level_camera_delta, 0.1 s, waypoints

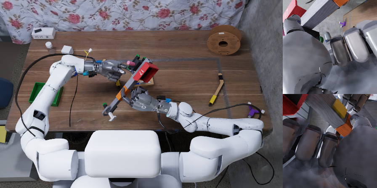R -70 992 593, -54 1 84, 59 71 38, 25, tips -52 -146 234, -51 -182 235, -23 -145 131, -4 -146 130, 13 -153 123. L -67 949 646, 69 -17 -71, 57 74 37, 60, tips -67 139 220, -68 211 219, -29 158 121, -10 158 117, 5 162 110. Camera 1252, 0 87 50, 100 0 0

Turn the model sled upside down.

R499491501501500501475t500501500i500500500 L500500499500500500499t500500500i500500500
